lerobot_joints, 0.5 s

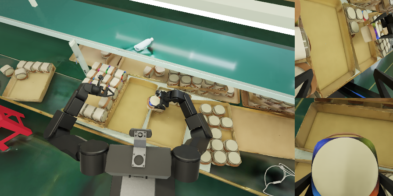R joints -42 25 35 -77 -64 58 69, 458 -73 214, 3 73 -69, 100 -7 -3, 84. L joints 40 -53 -33 92 102 0 -75, 460 255 297, 18 -73 -66, -41 -66 63, 99. Camera -130 -40 1279, 50 3 -86, 6 -100 0
{"right_j1.pos": -41.7, "right_j2.pos": 25.2, "right_j3.pos": 35.3, "right_j4.pos": -77.2, "right_j5.pos": -63.7, "right_j6.pos": 58.3, "right_j7.pos": 68.9, "right_grip.pos": 84, "left_j1.pos": 40.5, "left_j2.pos": -53.0, "left_j3.pos": -32.6, "left_j4.pos": 91.6, "left_j5.pos": 102.4, "left_j6.pos": 0.3, "left_j7.pos": -74.8, "left_grip.pos": 99}

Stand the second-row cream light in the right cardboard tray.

{"right_j1.pos": -41.1, "right_j2.pos": 33.1, "right_j3.pos": 35.1, "right_j4.pos": -75.1, "right_j5.pos": -61.5, "right_j6.pos": 61.6, "right_j7.pos": 67.5, "right_grip.pos": 43, "left_j1.pos": 49.3, "left_j2.pos": -53.8, "left_j3.pos": -41.3, "left_j4.pos": 79.6, "left_j5.pos": 99.4, "left_j6.pos": -18.0, "left_j7.pos": -79.6, "left_grip.pos": 100}
